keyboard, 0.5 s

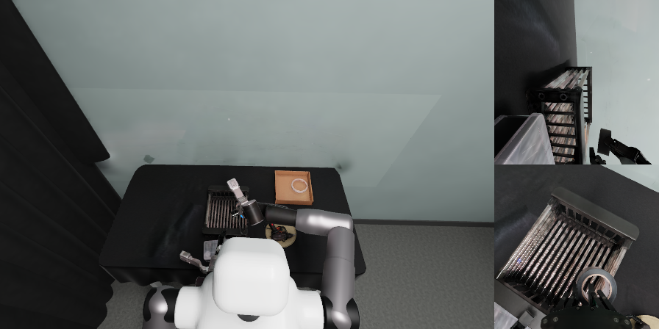R -47 1088 604, -27 82 51, 88 0 47, 15. L -101 1141 511, 11 21 97, 2 -98 21, 17. Camera 1234, 0 78 63, 100 -1 0

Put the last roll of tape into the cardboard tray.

R> d49 r1 w30 k2 e8 l1 x15
